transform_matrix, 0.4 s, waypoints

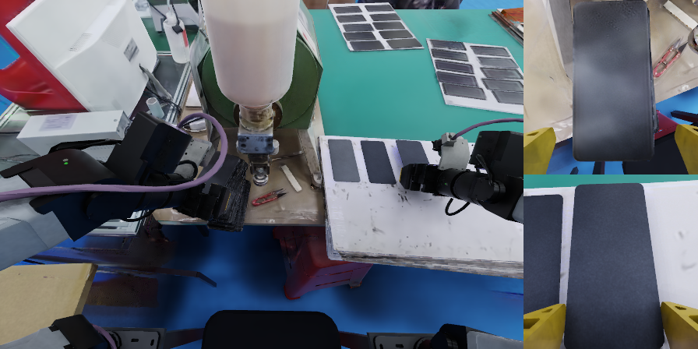R 366 -390 83, 65 -7 -76, -9 -100 1, 71. L 282 141 151, 47 -21 -86, -35 -94 3, 91. Camera 58 5 561, 54 2 -84, 2 -100 -1
right matrix: 0.754 -0.094 0.650 0.366 -0.066 -0.996 -0.068 -0.390 0.654 0.008 -0.757 0.083; gripper: 0.071
left matrix: 0.807 -0.353 0.474 0.282 -0.287 -0.935 -0.207 0.141 0.516 0.031 -0.856 0.151; gripper: 0.091

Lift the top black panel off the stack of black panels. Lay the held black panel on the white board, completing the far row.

right matrix: 0.743 -0.055 0.667 0.376 -0.032 -0.998 -0.048 -0.398 0.668 0.014 -0.744 0.075; gripper: 0.064
left matrix: 0.815 -0.355 0.457 0.280 -0.297 -0.934 -0.197 0.142 0.497 0.025 -0.867 0.137
